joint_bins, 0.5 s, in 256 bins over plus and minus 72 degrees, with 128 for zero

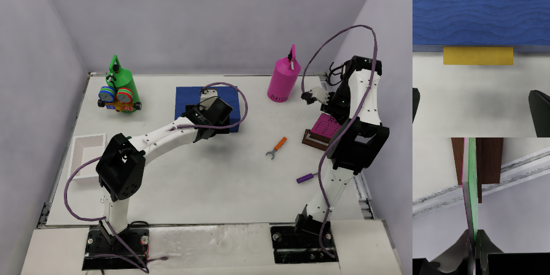R joints -19 120 121 -91 3 -84, 359 -474 170, 0 -5 -100, 91 -41 2, 3. L joints -49 112 91 -33 -33 -37, 379 1 127, 74 0 -67, 0 -100 0, 92. Camera -173 20 939, 52 -1 -85, -2 -100 0

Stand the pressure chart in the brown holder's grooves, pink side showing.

128 128 128 129 128 128 0 128 128 128 128 128 128 255
